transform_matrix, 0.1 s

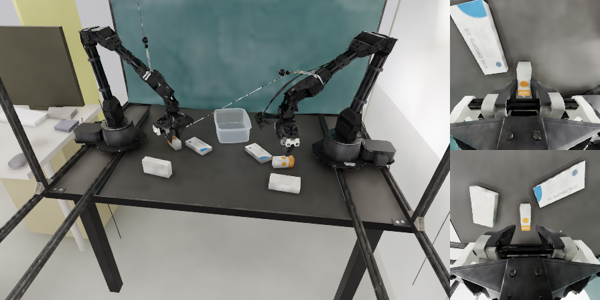R -75 -232 78, 0 0 -100, 97 25 0, 47. L 11 221 29, 0 -1 -100, -68 74 -1, 23. Camera -985 -125 665, 83 11 -55, 13 -99 0
right matrix: -0.245 0.969 0.001 -0.075 0.969 0.245 -0.002 -0.232 -0.003 0.000 -1.000 0.078; gripper: 0.047
left matrix: -0.736 -0.677 -0.001 0.011 -0.677 0.736 -0.010 0.221 0.008 -0.007 -1.000 0.029; gripper: 0.023

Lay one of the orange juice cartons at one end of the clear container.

right matrix: -0.243 0.970 -0.001 -0.075 0.970 0.243 -0.003 -0.232 -0.003 -0.002 -1.000 0.078; gripper: 0.046
left matrix: -0.737 -0.676 -0.001 0.011 -0.676 0.736 -0.011 0.221 0.009 -0.007 -1.000 0.029; gripper: 0.000
